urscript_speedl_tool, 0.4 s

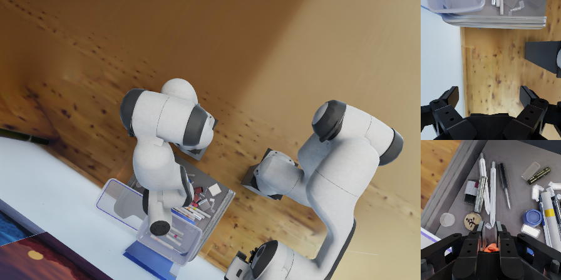R -240 1187 -49, -21 91 36, 97 24 -4, 16. L 128 941 -302, -2 100 -4, 52 4 85, 85. Camera 1259, 0 99 16, 100 0 0

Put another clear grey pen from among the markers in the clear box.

speedl(in_tool([0.002, 0.000, 0.004, 0.00, -0.01, 0.00]), a=5) # right
rq_move(207) # right
speedl(in_tool([0.000, 0.000, 0.000, 0.00, 0.00, 0.00]), a=5) # left
rq_move(0) # left
